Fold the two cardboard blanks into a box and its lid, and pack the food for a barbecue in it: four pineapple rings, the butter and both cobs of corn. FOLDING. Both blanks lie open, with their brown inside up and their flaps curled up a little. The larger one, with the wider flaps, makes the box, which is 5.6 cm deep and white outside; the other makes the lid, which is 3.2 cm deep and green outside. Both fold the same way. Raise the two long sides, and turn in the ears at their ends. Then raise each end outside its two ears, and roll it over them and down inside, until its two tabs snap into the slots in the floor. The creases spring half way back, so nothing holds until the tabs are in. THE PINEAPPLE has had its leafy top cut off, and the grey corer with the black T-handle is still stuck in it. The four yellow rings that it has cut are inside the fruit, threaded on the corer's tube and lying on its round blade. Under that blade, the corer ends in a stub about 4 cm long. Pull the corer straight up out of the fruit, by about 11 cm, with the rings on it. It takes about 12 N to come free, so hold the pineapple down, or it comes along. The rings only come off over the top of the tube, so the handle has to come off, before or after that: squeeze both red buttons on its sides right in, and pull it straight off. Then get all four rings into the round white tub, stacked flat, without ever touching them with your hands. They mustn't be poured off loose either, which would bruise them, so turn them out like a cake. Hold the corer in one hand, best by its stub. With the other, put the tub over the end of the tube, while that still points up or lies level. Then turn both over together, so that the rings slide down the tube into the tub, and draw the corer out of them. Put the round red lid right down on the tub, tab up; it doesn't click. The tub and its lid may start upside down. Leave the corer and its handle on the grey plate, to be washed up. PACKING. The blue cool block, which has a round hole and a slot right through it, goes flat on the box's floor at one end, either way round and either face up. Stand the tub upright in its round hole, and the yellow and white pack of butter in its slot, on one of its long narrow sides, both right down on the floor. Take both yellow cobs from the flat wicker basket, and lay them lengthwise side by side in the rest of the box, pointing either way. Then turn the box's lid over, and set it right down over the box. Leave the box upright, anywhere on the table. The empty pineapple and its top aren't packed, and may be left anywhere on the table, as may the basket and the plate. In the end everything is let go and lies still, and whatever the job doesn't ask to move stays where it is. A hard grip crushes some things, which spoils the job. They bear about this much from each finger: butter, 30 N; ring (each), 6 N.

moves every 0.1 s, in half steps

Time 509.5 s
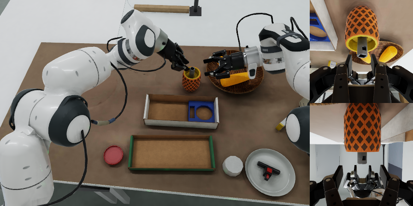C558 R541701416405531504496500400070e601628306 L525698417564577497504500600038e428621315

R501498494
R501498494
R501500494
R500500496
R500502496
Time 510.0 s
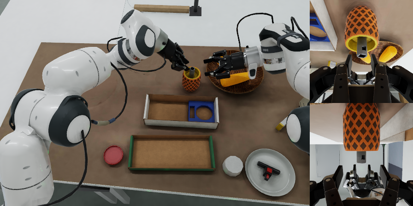C558 R541700416405531504495500400070e601628305 L525698417564577497504500600038e428621315

hold
hold
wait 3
R482506502 L510512499
R462512502 L522524498
R446516503 L532536497
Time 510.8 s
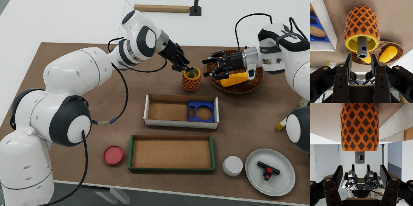C558 R539701415405531503497499400070e600627305 L526699416564577497504500600038e429621316

R436522506 L536544498
R435526513 L536546500
R441526516 L533542505
R456522519 L525532508
R474526521 L515520509
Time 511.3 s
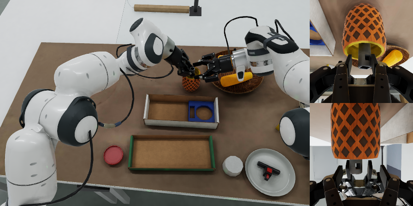C558 R529704414406533502497500400070e596628305 L531706415563577497504500600038e431625317

R484528518 L513506507
R484530516 L513500507
R484532516 L513498505
R485534516 L513494505
R485538516 L513492507
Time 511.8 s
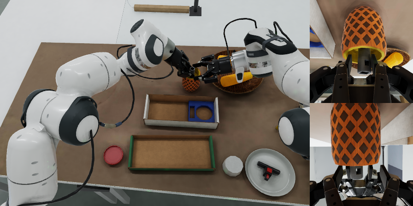C558 R529705414405532503496498400070e596629306 L531708416563578497504501600038e432626318

R485540516 L513490507
R485544514 L513488505
R483542512 L511488505
R481540512 L508488503
R481538510 L504494502
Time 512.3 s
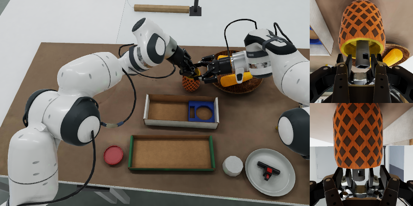C558 R529706415405532504495499400070e596629306 L534706416564577498504499600038e433626318

R483538508 L494504501498500498462
R485538508 L490510499498500500462
R485538508 L488510499498500500464
R487538507 L488512497496500500476
R491538509 L490512497496500500476
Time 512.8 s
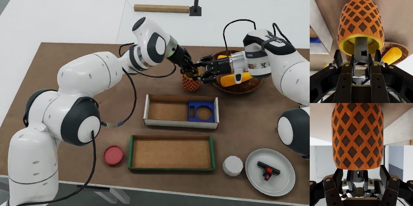C558 R528706415405531504495500400070e596630306 L534705417564577498504499600024e433626318

R493538509 L489512495496500500476
R493538509 L489512495
R493538509 L491512495
R493538509 L491512495
R493538509 L491512493
R495538509 L491512493
R495538509 L491512493
R495538509 L491512493
R495538509 L491512493
R495538509 L491512493
R495538509 L493512493
R495538509 L493512493
R495538509 L493512493
R495526507 L493512493
R496518504 L493512493
R496516504 L493512493
R498508502 L493512493
R498502502 L493512493
R498496500 L493512493
R500492500 L493512493
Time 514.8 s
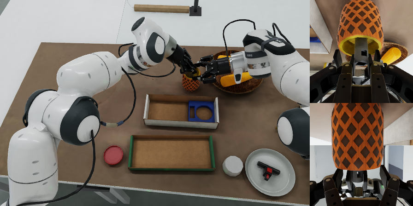C558 R528706415405531504496500400070e596630306 L534705417565576498503500600024e432626319

R498494504 L493512493
R497494510 L493512493
R497494512 L493512493
R499494512 L493512493498502502514
R499494512 L493512493498502502508
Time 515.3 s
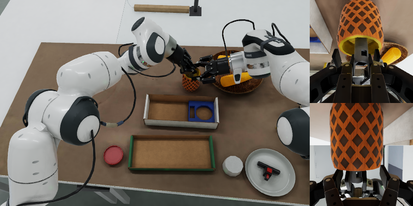C558 R527706415405531504496500400070e596630306 L534705417565576498504500600028e432626319

R501494512 L493512493498502502508
R501494510 L492512497
R501494510 L494506499
R501494510 L498498496
R501496508 L502492496
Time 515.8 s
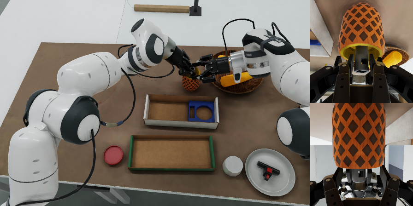C558 R527706415405531504495500400070e596630306 L533708417564577497503502600032e432627319

R501498506 L502492496
R500502504 L502492496
R500504502 L502492496
R502504500 L502492496
L500496496
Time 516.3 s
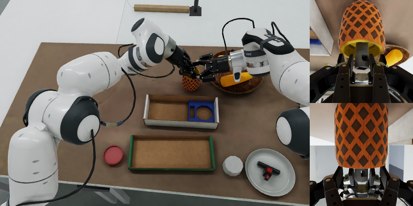C558 R527706416405531504495500400070e596630307 L533707417564577497504500600032e432627319

hold
L496504498
L496504498
hold
hold
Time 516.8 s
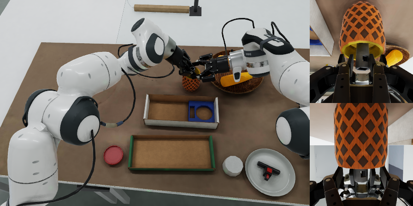C558 R527706416405531504496500400070e596631307 L533707416564577497504500600032e432626319

hold
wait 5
R500502500 L502500504500500498506
R500504500 L503500506500500498506
R500508500 L503500506500500498506
R500510502 L503500506
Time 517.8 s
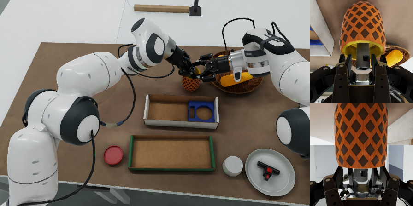C558 R527706416405531504496500400070e596631307 L533707416564577497504500600038e432626318

R500510502 L503500506
R500508502 L503500506
R500514502 L503500506
R500518502 L503500506
R500520502 L503500506
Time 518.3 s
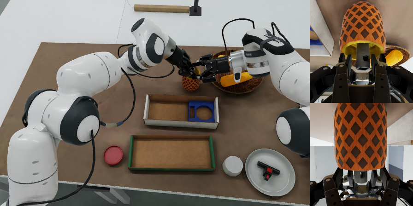C558 R527706416405531504496499400070e596631307 L533707416564577497504500600038e432626319

R500526502 L503500506500500498462
R500532502 L503500506500500498462
R500538502 L502500504500500498464
R500538502 L504500504500500498476
R498538502 L504500502500500500476
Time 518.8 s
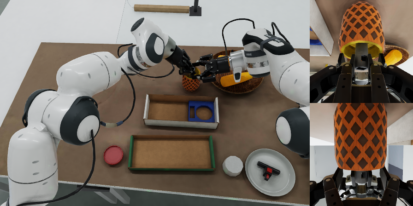C558 R527706416405531503496499400070e596631307 L533707417564577497504500600025e432626319

R498538502 L504500502500500500476
R498538502 L504500502
R498538502
R498538502
R498538502
R498538502
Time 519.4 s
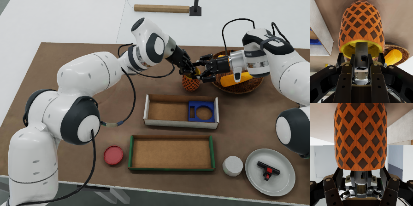C558 R527706416405531503496499400070e596631307 L533707417564577497504500600025e432627319

R498538502
R498538502
R498538502
R498538502
R498538502 L498488500
R498538502 L498474500
R498538502 L498460500
R498538502 L498448500
R500538502 L498430500
R500538502 L498412500
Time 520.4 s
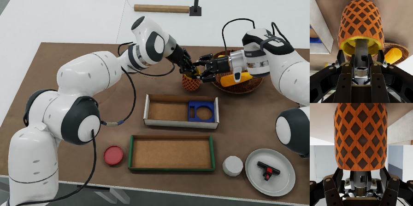C558 R527706416405531503496499400070e596631307 L534704417565576497505501600025e432627319

R500538502 L496400498
R498538500 L493402495
R498538500 L489408493
R498538500 L487412491
R500538500 L487412491
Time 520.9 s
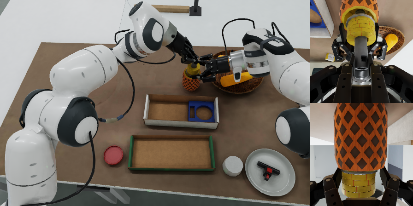C558 R527706416405531503496499400070e596632308 L535688418566575497505500600025e432624317

R500538500 L485410489
R500538500 L485402487499498506490
R500538500 L485394487499498506490
R500538500 L484422485499500506490
R500538500 L484452485499500506490
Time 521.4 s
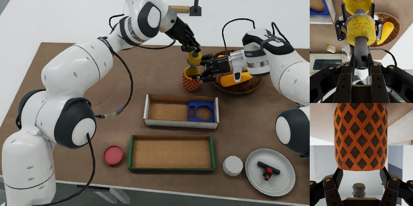C558 R527706416405531503496499400070e596632308 L535673419567575498504499600025e431622315

R500538500 L487482487497500508490
R500538500 L487496487497498508490
R500538500 L489498487497498506490
R500538500 L489496489499498506490
R500538500 L489496489
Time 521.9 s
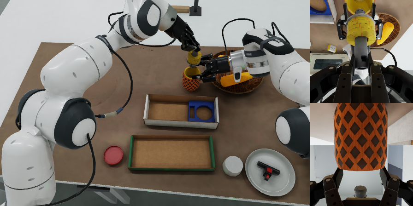C558 R527706416405531503496499400070e596632308 L534671418565576497504500600025e431621315

R500538500 L491494491
R500538500 L493496491
R500538500 L495498492
R500538500 L495502494
R500538500 L498506496
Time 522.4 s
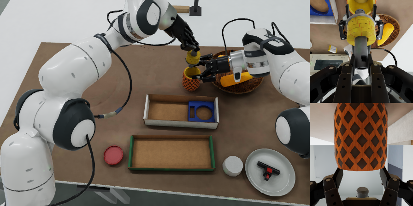C558 R527706416405531503496499400070e596632308 L533670417564577498504500600025e431620314

R500538500 L498504498
R500538500
R500538500
R500538500
R500538500
R500526500
R500516500
R500506500
R500496500
R496478498501500512500
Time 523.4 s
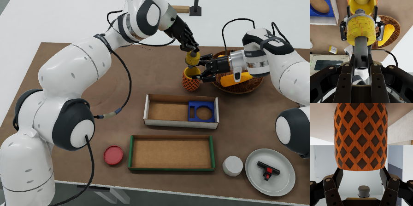C558 R527706416405531503496499400070e596632308 L533670417564577497504500600025e431620313

R492462497500500524500
R488444497501502534500
R486432501504504542500
R486426503507504546500
R484426504507504546500
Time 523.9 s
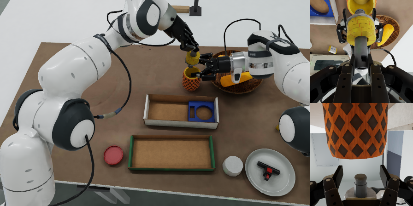C558 R526699415401513502497497400070e599633309 L533670417564577498503500600025e431620313

R488444503505504534500
R492460505506504521500
R495470507505504514500
R495472507505504510500
R495474507505504510460
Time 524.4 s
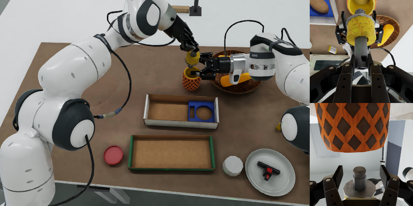C558 R525696415400504502498497400070e601635309 L533670417564577498503500600025e431620313

R495476507505504508460
R496480504505504506460
R498488502504502504460
R500492500502502502463
R502496498500500500470
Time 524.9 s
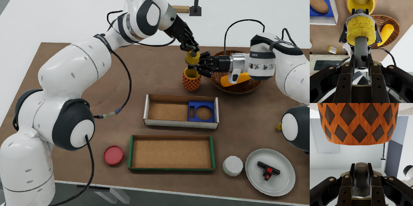C558 R524693416400500504496499400025e601635309 L533670417564577498504500600025e431620313

R502498498500500500475
R502498498500500500475
R502498498500500500475
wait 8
L500502500498500500524
L500502500498500500524
L500502500498500500524
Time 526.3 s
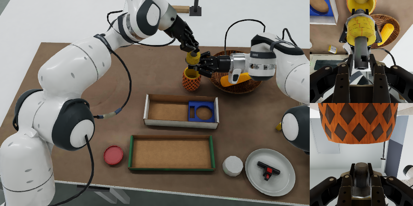C558 R525693416400500504496499400025e601634309 L533670417564577498504500600040e431620313

L500502500498500500515
hold
hold
hold
hold
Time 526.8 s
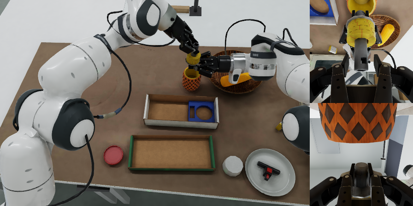C558 R525693416400500504496499400025e601634309 L533671417564577497504500600049e431620314

hold
hold
hold
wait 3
L482476502
L464452502
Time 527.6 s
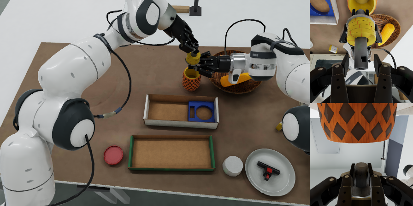C558 R525693416400500504496499400025e601634309 L532669417564576497504501600049e431620314

L448432503
L454442499
L459448470
L464454443502500502500
L466462427
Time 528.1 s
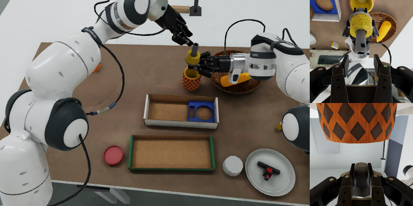C558 R524693416400500504496499400025e601634309 L526658416566575497504501600049e428616311

L472480406
L477498392
L482514383504502502500
L483518411506502501500
L490534419506504501515
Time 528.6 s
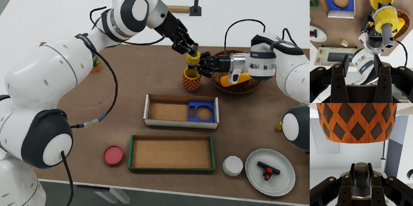C558 R524693416400500504496499400025e601634309 L526655402566575494506503600049e425607300

L498548422506506501515
L508558417504508500514
L504548435506506499500
L506548437506508497515
L509550435506508497515
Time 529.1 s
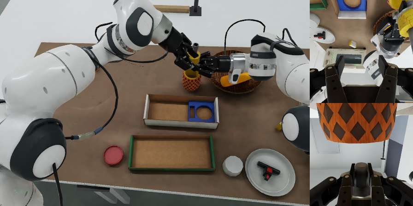C558 R524693416400500504496499400025e601634309 L530663388567573489512505599071e424603293

L515556426506510497514
L508546443508508497500
L510546441508508497509
L512550437508508497509
L517556426508510497509
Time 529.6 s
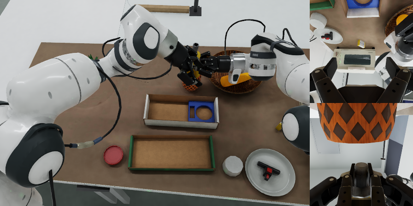C558 R524693416400500504496499400025e601634309 L535670379568571483518506598088e425602291

L510546441508506499500
L510548441508506499500
L512550437508508497500
L517556428508510495500
L510546443508506497500
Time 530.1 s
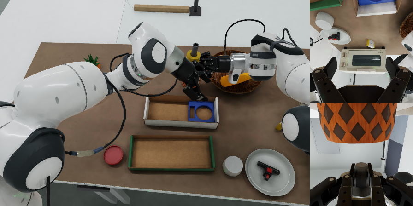C558 R524693416400500504496499400025e601634309 L541679366570568477526507596087e426601290

L510548443508506497500
L512552438508508497500
L517558430508510497500
L511548447510508499500
R493474489500500498490 L514552444508508497500
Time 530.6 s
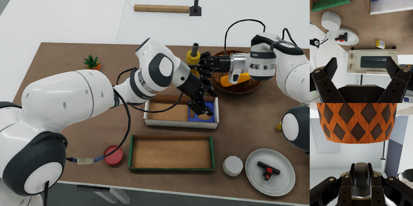C558 R524693416400500504496500400025e601633309 L546686355570565472532507595087e427601289

R486448479 L516556442508508495500
R481424468499500494490 L521564434508510495500
R485434469497502494490 L515556450508506497500
R484430463495502492490 L517556448508506497500
R486432461493504491490 L519558446508508495500
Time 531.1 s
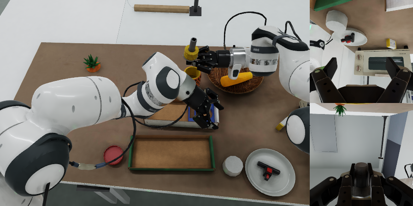C558 R521682413400501502498503400025e600627305 L551693346571562467537506593087e429602289

R484428457491504491490 L524564435508510495500
R489448467491504491490 L515554450508508497500
R486444465491504491490 L517558448508508497500
R486442461491504491490 L518558444508508495500
R484434457491504491490 L522566435507510493500
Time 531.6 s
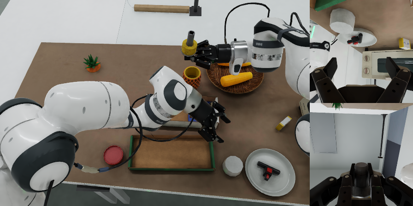C558 R518668407400504503497502400025e599618297 L557701334572558461544505590087e432604292

R486450465493504491490 L515556450508506497500
R491470475493504493490 L517558448508506497500
R496494484491502493490 L518558444508508495500
R499508490491502495490 L520562438508510495500
R499514494491502495490 L513556450508508497500
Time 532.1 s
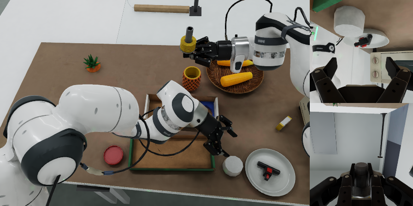C558 R517662404400505503497502400025e598613292 L562708324572555457549505587087e435607295

R500512496493502495490 L512552457508506497500
R500506496493502495490 L508546463508504497500
L509540465508504497500
R502494498 L507538469508504497500
R504494498 L505534473508504499500
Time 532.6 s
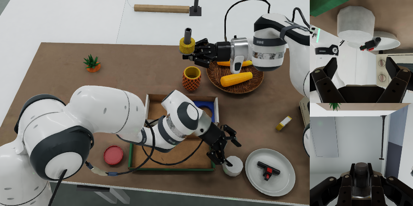C558 R516663403400508504496499400025e598612291 L566715316571552453553504585087e437610299

R504498500 L502530480510502499500
L502526484510502499500
L502524484510502499500
L502524484508502499500
L502524484508502499500
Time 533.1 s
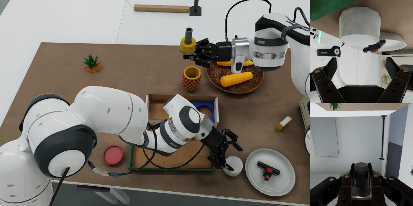C558 R517663403400508504495498400025e598612291 L567717313571551452554504584087e439612300

L501522490510500501500
L499518494510500501500
L500516496510500501500
L498514498510500501500
L498514498510500501500
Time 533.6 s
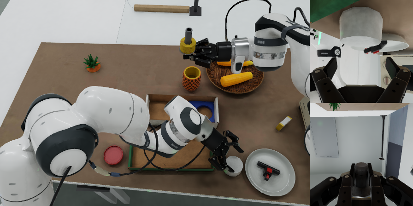C558 R517663403400508504496498400025e598612291 L568718312571551451555503584087e439613301

L496514498508500501500
L496512496506500501500
L493508495e505494487
L494506497e503492488
L492504497
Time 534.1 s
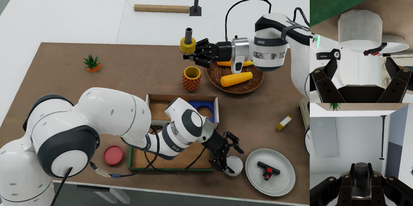C558 R517663403400508504496498400025e598612291 L568720312571552453555501584087e440613300

L492500501
L492498503
L492496503
L494494499
L496494496
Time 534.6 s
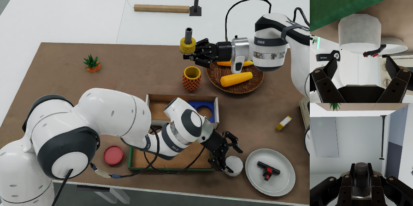C558 R517663403400508504496498400025e598612291 L567720312571553454554500584087e440612299

L498496496
L500498496
hold
hold
hold
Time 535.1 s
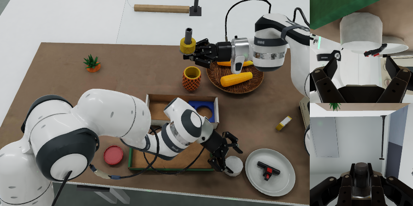C558 R517663403400508504496499400025e598612291 L567720312571553454555500584087e440612299

hold
hold
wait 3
L502516502
L502530502
L502540500
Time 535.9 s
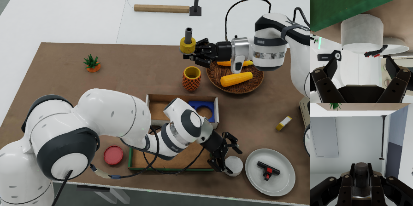C558 R517663403400508504496499400025e598612291 L567721312571553453555501584087e440612299

L502536502
L504536502
L507532505
L509530505
L511530507
